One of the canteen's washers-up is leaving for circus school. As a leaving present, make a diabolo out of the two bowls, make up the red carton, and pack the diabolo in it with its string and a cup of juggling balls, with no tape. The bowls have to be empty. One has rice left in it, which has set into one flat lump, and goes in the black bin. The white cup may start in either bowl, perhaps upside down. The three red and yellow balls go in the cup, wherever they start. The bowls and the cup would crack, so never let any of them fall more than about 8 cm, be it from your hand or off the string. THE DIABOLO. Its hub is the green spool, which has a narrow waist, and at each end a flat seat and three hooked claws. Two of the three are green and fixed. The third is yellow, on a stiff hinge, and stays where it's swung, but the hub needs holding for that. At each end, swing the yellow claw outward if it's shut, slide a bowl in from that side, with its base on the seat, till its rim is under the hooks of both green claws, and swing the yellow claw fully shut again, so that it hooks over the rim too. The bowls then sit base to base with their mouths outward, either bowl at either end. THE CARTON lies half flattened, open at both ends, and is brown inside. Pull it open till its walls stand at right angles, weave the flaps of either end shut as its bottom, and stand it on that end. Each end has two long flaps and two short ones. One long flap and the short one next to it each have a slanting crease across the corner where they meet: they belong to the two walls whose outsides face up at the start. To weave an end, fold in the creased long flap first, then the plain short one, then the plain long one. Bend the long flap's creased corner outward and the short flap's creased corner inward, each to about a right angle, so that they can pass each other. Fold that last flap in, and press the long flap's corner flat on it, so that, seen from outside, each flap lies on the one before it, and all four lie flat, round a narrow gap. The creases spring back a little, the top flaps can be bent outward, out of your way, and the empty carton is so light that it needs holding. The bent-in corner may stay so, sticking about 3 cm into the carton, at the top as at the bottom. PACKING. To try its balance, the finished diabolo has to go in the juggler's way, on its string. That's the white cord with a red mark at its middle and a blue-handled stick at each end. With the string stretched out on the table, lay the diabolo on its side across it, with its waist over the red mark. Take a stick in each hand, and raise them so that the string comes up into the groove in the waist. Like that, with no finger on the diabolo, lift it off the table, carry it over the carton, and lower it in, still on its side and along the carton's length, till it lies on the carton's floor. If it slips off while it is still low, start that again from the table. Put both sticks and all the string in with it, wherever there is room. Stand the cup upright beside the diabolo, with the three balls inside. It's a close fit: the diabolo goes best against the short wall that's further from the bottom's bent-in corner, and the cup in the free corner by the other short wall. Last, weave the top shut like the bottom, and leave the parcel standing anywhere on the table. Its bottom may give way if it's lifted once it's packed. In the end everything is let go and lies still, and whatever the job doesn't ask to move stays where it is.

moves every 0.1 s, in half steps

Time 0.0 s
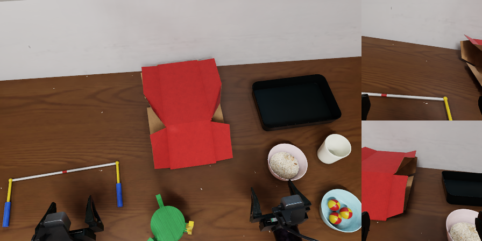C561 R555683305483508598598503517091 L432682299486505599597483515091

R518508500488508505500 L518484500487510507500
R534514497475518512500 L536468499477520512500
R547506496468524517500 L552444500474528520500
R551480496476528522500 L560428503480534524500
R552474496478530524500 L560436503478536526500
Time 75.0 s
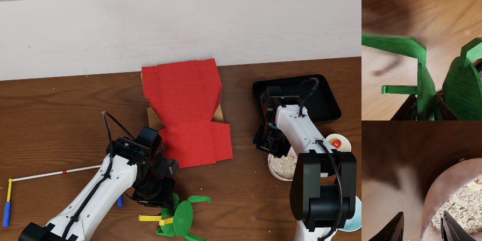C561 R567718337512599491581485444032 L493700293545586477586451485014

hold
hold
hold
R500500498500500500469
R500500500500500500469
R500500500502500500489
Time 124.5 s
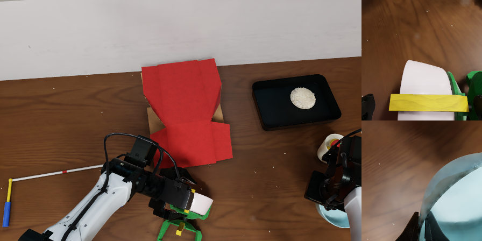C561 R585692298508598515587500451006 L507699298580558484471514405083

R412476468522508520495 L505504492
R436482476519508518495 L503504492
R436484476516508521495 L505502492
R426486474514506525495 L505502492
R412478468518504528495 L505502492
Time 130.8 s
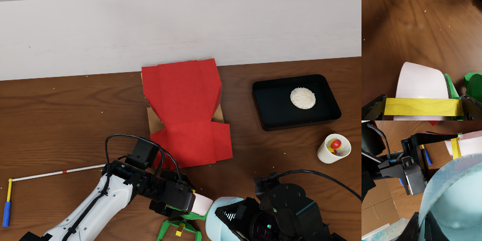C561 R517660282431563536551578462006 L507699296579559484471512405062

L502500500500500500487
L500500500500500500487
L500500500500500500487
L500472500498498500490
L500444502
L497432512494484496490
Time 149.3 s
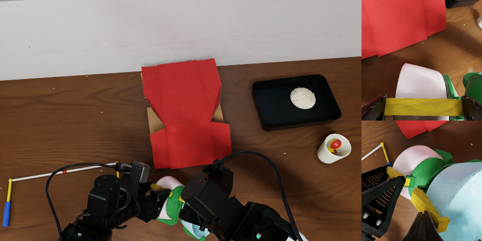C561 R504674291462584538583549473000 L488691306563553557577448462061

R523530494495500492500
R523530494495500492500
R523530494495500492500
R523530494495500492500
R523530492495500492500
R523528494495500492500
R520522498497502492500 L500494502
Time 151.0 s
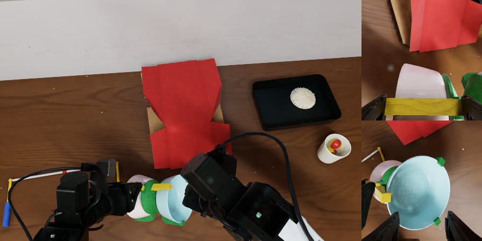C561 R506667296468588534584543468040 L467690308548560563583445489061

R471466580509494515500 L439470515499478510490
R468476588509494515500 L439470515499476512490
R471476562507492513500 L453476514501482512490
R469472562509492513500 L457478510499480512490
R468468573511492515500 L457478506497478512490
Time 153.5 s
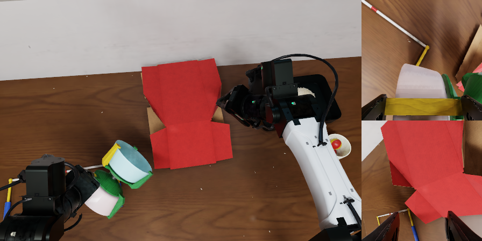C561 R525667351445571544567569473040 L440674306494580559566459563061

R561452509518488520500 L466476497488470517490
R544456506517490515500 L470480499492476517490
R538458505517488515500 L470480499492476517490
R544460506517486517500 L466480495490474519490
R561462511516488519500 L464478495488472519490
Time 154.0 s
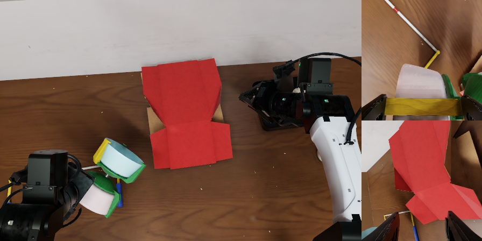C561 R541664354439563548561576477040 L437671304483585550554466577061

R545464514515490515500 L468480499492478519490
R540466522517488517500 L466482501492478519490
R546460526519486518500 L464484497490476521490
R564458530520488520500 L460484497488472521490
R544460524519490516500 L466486499492480521490
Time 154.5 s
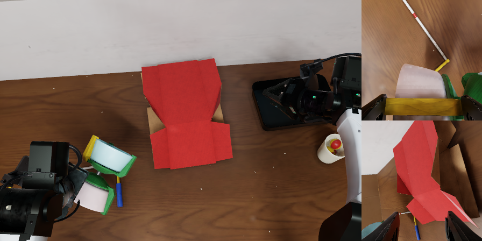C561 R555664357433556549553582479040 L433669303474588541541472587061

R525476540521488516500 L462490503492478521490
R515488558522488520500 L456492500488474521490
R516498566522490522500 L454494500486472521490
R498512564516492519500 L449502506486470523490
R471512562515492517500 L443506507486470523490
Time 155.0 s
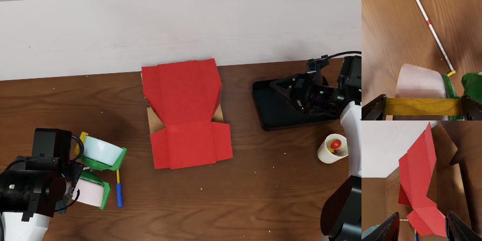C561 R561669368428546553547587488040 L429670304467590530526479594061

R451514560511492517500 L439512507486468523490
R451512538503492516500 L448506502488478523490
R443528535497492516500 L445514507488480523490
R442534543499494516500 L441524513486478523490
R435548551499494516500 L432536518482474523490
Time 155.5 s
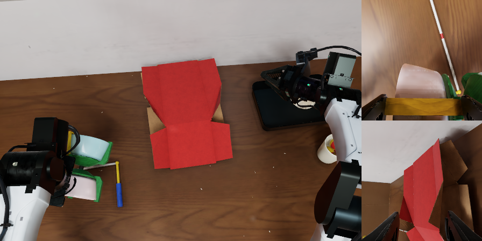C561 R555672379426538555544590496040 L422676306461591517509486599061

R445546531493494515500 L444526515486482523490
R447550532491496515500 L444526515486482523490
R448544542497496514500 L440526517486480523490
R439550551497496514500 L430540522484476525490
R447544536493496511500 L442528515484484523490
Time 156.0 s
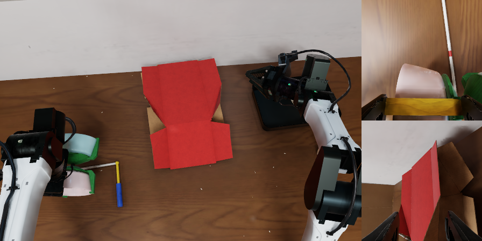C561 R547684386423534554538593495040 L414686310458591503492493599061

R448534542497496510500 L443526513484484523490
R449518554505498508500 L438526517486482523490
R445518561509496509500 L432534518482478523490
R450518548503496508500 L443530511482484523490
R454518540501496508500 L460512503486494521490
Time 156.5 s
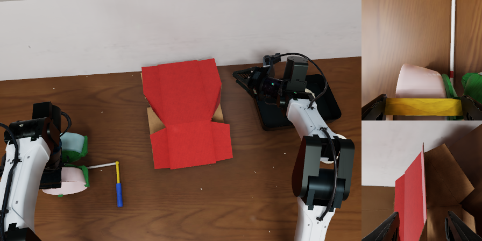C561 R539694394421531553534594494040 L407694313457590492477498597061

R461504539505498506500 L470494497490502521490
R463498539509498507500 L474486498490504521490
R461498535507498507500 L474486496490506521490
R463500529505496506500 L474488496488506519490
R466498525504496504500 L474490494488508519490
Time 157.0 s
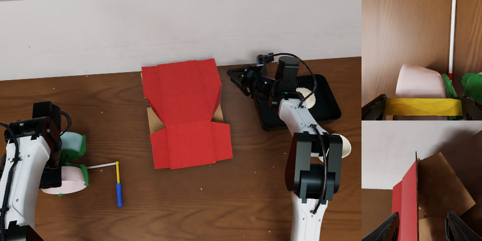C561 R536698399421529554531595495040 L407694314456590492475497597061

R468494523506496504500 L476490494488508519490
R470490524508496503500 L477492492486508519490
R468492521508496503500 L477492492486508519490
R468492521508496503500 L477492492486508519490
R470490518506496503500 L477492492486508519490
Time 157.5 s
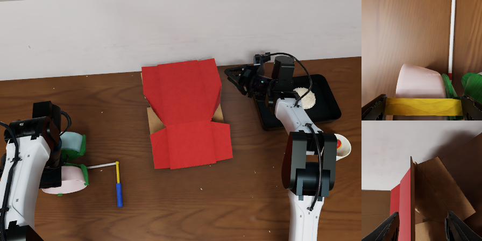C561 R534700402421528554530595495040 L406694314456589492475497597061

R475488514506496503500 L477492492488508519490
R477484512508496503500 L478492496488508517490
R477484510508496503500 L480492494491506515490
R477484510508496503500 L482494494491506513490
R477486510506496503500 L484494495491506511490
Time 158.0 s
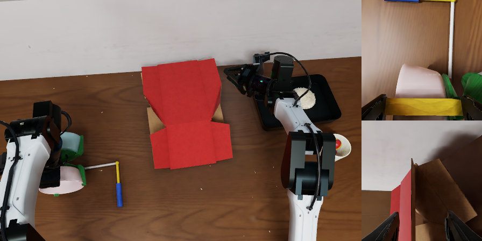C561 R534699402421527554530595496040 L405693314453588491475497597061

R477488508506496503500 L486494495491506511490
R477488508506496503500 L486494495491506511490
R477488508506496503500 L486494495491506511490
R477488508504496502500 L486494495493506511490
R477488508506496503500 L486494495493506511490
R477488508506496501500 L484494495491506511490
R477488508506496501500 L485494493491506511490
R477488508506496501500 L486494495493506511490
R477488508506494503500 L486494495493506511490
R477488506506494503500 L486494495491506511490
R477488506506494503500 L487494493491506511490
R477488506506494503500 L486494495493506511490
R477488506506494503500 L486494495493506511490
R477488506506494503500 L486494495491506511490
R477488506506494503500 L487494493491506511490
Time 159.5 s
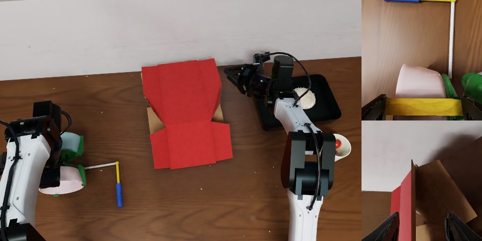C561 R534699403421527555530595496040 L405693314453588490475498597061

R477488506506494503500 L486494495493506511490
R478488504504494502500 L484494495493506511490
R484490503 L484494495491506511490
R492492501 L487494493491506511490
R498496500 L486494495493506511490
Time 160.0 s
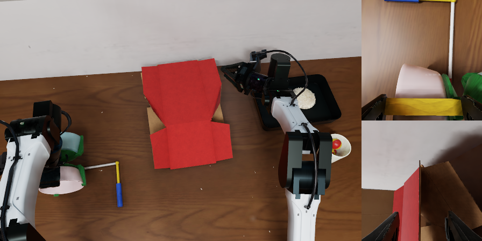C561 R531698404420526554529596498040 L405693314453588490475498597061

L486494495493506511490
L486494495491506511490
R479502512500500504500 L480506494491506511490
R464504523499500508500 L476514498493506511490
R462506523499500508500 L478516496493506511490
R462510519496500506500 L477524490489506511490
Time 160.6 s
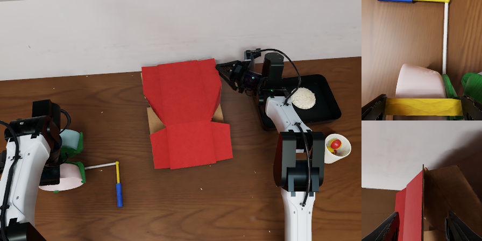C561 R527699406418523553527596500040 L404693316453588493476495597061

R474506522 L475530482485506511490
R482500523500504504500 L475532482485506511490
R488500519 L478526480485506511490
R489504515 L480524480487506511490
R489504515 L479522482487506511490
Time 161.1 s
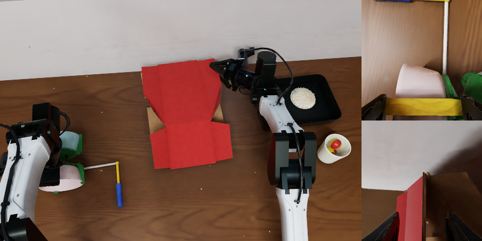C561 R522700409417521552524597499040 L403697316452588493476494597061

R487502515 L479522482487506511490
R487502515 L479522482487506511490
R487504515 L480524480485504511490
R491506513 L480522478485504511490
R497506510 L482518480485504511490
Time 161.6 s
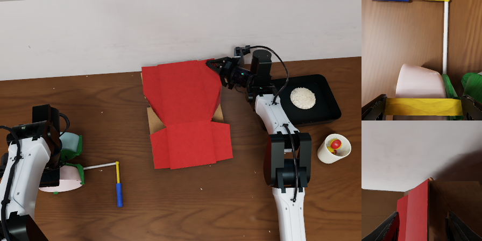C561 R519700411417521552524597499040 L402700317452587494477494597061

R501504506 L484514481487506511490
R503502506 L484512481487506511490
R504502504 L486512479487504511490
R504502504 L486512479487504509490
R504502504 L486512479487504509490
R504502504 L486510479487504509490
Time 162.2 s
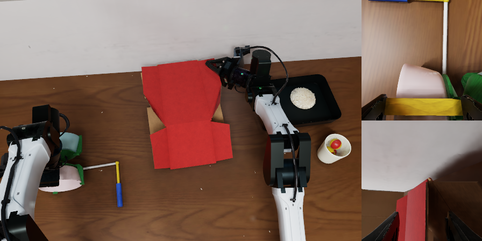C561 R519700411417521552524597499040 L401700317452587494477494597061

R504502504 L486510479487504509490
R502502504 L486510479487504509490
L486510479487504509490
L486512479487504509490
L487508483489504509490
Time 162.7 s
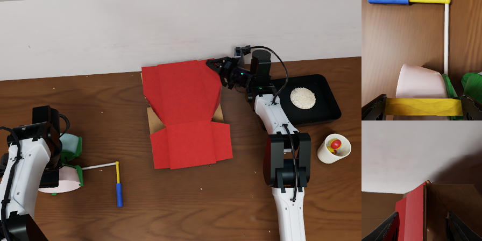C561 R519700412418521553524597499040 L401700316451587493478495597061

L489508483489502507490
L491508483489502507490
L491510485489502507490
L493510485492502505490
L493510485492502503490
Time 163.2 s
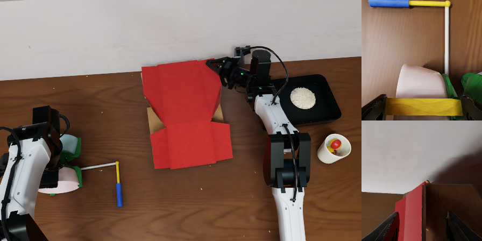C561 R519700412418521553524597498040 L400700316449586493478496598061

L495510488492502503490
L495510486492502503490
L495510486492502503490
L495510486492502503490
L495510486492502503490
L495510486492502503490
L495510486492502503490
R502500500500500500461 L495510488492500503523
R502500500500500500461 L495510486492500503523
R502500500500500500485 L497508490494500501515
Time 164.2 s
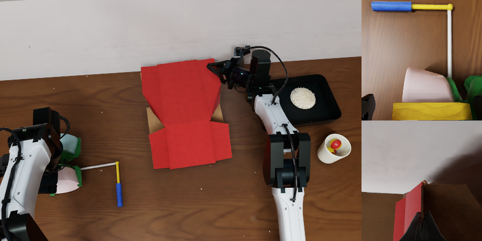C561 R519701412418522553524597498003 L399700314448585491479497598082

L500506496
L504506498
L504506498
L516478501
L526450506500500496500
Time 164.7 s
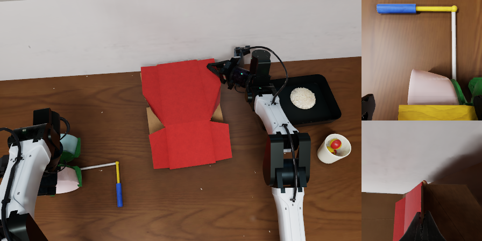C561 R519701412418522553524597498003 L399699312448584488478501598083

L527436516506500497500
L541428532514504499500
L558424531516506499500
L558430529518506500500
L566454526522510504500
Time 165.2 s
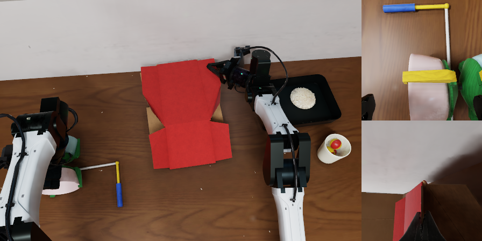C561 R519701412418522553524597498003 L406690315447584491483500599083

L577478517524516506500
L591494510523522508500
L592504502519524510500
L588508502519524510500
L586510501519524510500
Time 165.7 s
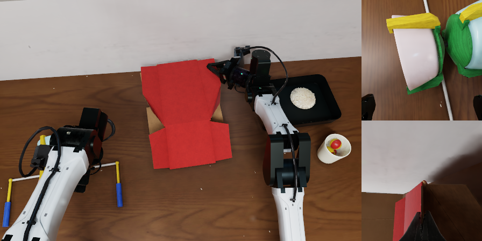C561 R519701412418522553524597498003 L424692318442581510502489599083

L558500499516514505500
L558500499516514503500
L568504502520516504500
L586508501522522506500
L562502499516516503500
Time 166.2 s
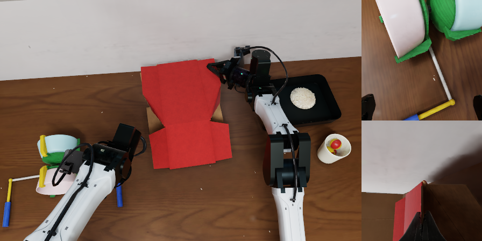C561 R519701412418522553524597498003 L436696319440577524516482597083

L558502499516514501500
L568502502520518500500
L588508502522524500500
L562502499516516499500
L560502499516514499460
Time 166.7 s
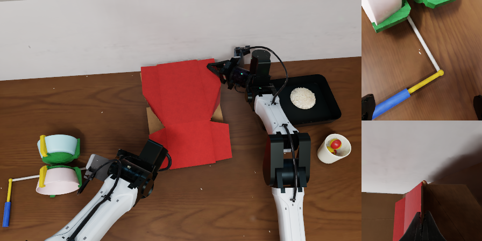C561 R519701412418522553524597498003 L450700319443572540531473591072

L568506502520516500460
L588514500520524500460
L563510495512516499460
L561514495510516501467
L568522500514518499490
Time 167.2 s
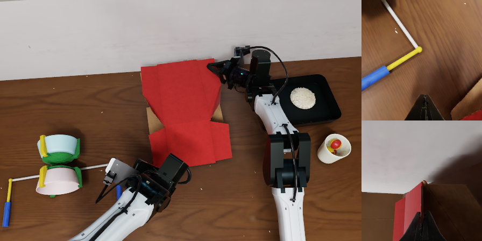C561 R519701412418522553524597498003 L464702321450566556542462582000

L587532497514524501500
L561528493508516503500
L561524493508516503500
L568524498512518501500
L587530495514524501500
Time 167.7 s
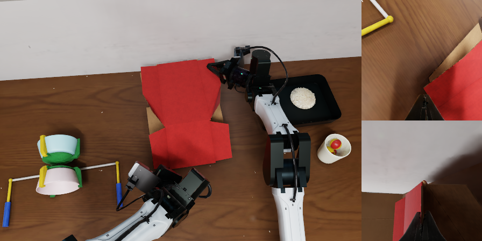C561 R519701412418522553524597498003 L479706322459560569552453571000

L559526491506518504500
L559526491505518506500
L569524496510520503500
L587532493512526503500
L561528489505520506500
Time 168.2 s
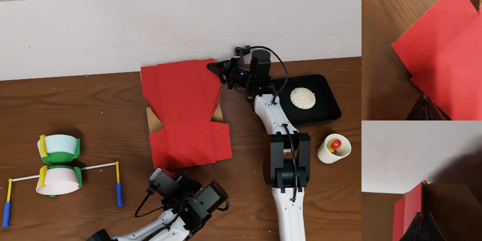C561 R519701412418522553524597498003 L493710323469553579559446560000

L559528489505520508500
L569526494510520505500
L581532493510522505500
L563528489505518506500
L557518495506516504500
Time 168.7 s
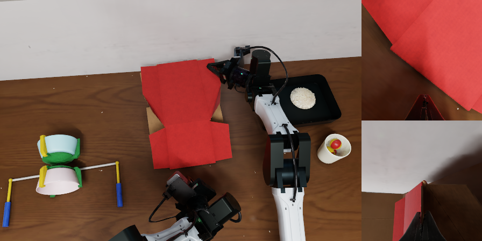C561 R519701412418522553524597498003 L505716322478547585566443549000

L558508499508516501500
L558508499508516501500
L554510497506514503500
L549506496504512502500
L546502498504510500500
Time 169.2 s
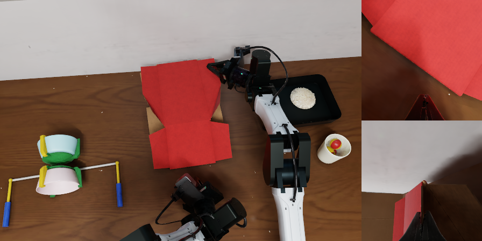C561 R519701412418522553524597498003 L511718322483543588569441542000

L546500500504510498500
L546500500504510498500
L544502498502510498500
L544502498502510498500
L540500497502508498500
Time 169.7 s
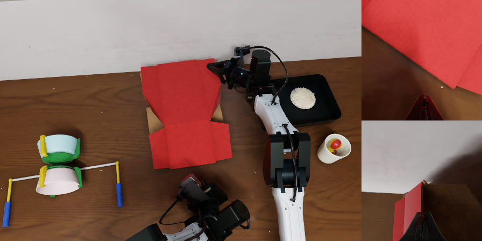C561 R519701412418522553524597498003 L515719323485541590570440539000

L534498497502508498500
L530496497500506498500
L526496496
L526498496
L526498496
L526498496
L526498496
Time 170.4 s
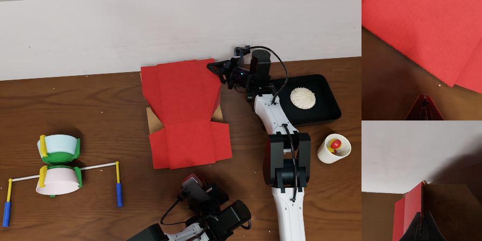C561 R519701412418522553524597498003 L516719323486541590570439538000

L526496496
L522498496
L512502497
L508504499
L508504499
L508504499
L508504499
L508504499
L508504499
L508502499
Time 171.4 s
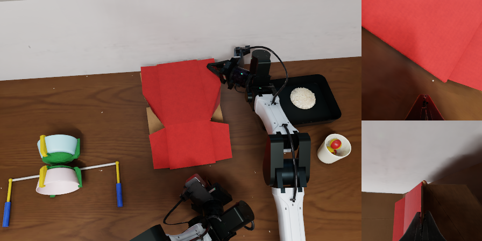C561 R519701412418522553524597498003 L518718323487541590570439537000

L508502499
L506502499
L504502498
L504502498
L504502498
L504502498
L504502498
L504502498
R502502474 L504502498
R506504448 L504502498
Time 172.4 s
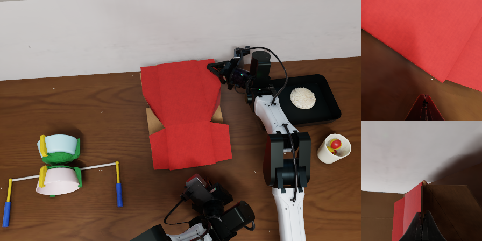C561 R519702410418521553524597499003 L518718323488541590570439537000

R510506427
R511486421
R511474421
R513470421
R518452429501502494498
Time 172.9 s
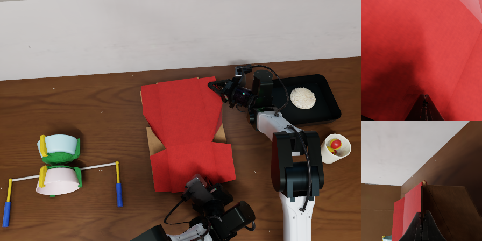C561 R520705394418522552525597498003 L519719322488541590570439537000

R523434440501506490498
R527414446503508486498
R527412444503508488499 L496502504
R522422436501508488499 L494506503
R518434427497508488499 L492512503
